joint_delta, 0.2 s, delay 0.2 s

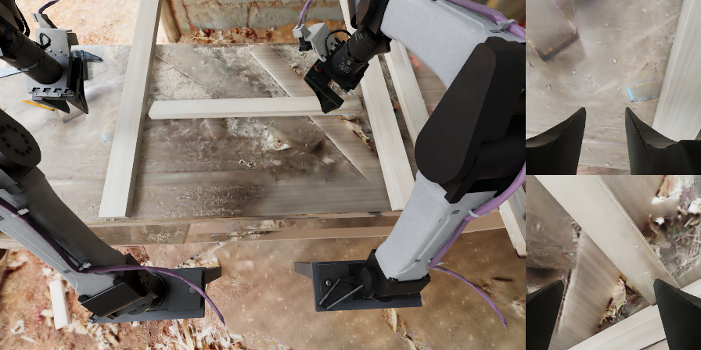R joints 3 120 100 -58 -13 -49, 430 -195 83, 19 23 -95, 80 -60 1, 86. L joints 24 129 114 -62 0 24, 416 430 81, 20 9 -98, 0 -100 -9, 38. Camera 59 5 566, 33 -3 -94, -4 -100 2

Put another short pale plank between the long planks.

R415444458525512551501 L500500500500500500501
